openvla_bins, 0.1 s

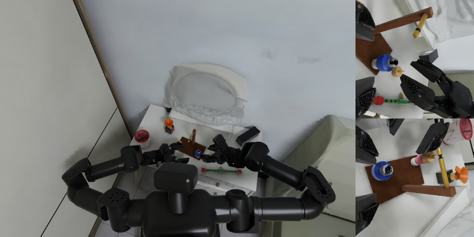R 161 193 1183, -51 1 86, 70 -57 42, 50. L 51 201 1188, 87 -4 49, 30 83 -46, 61. Camera 1175, -2 -57 -82

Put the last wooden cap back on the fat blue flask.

136 131 130 121 131 114 155 136 130 131 127 129 114 190
